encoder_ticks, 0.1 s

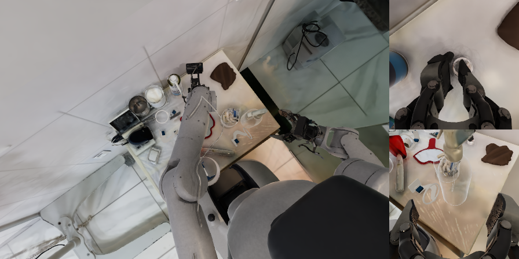R joints -149 -72 122 -135 -67 -41 -3, 234 -258 133, 78 54 -31, 57 -82 0, 101. L joints -1 -107 43 -38 -40 16 -27, 558 -115 20, 44 -25 -86, -50 -87 0, 6. Camera 313 74 995, 9 -6 -99, -57 -82 0
347,1226,3436,517,1281,1580,2017,101,2037,826,2534,1615,1592,2231,1743,6

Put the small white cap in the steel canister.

347,1226,3436,517,1281,1580,2017,100,2037,826,2534,1615,1592,2231,1743,0
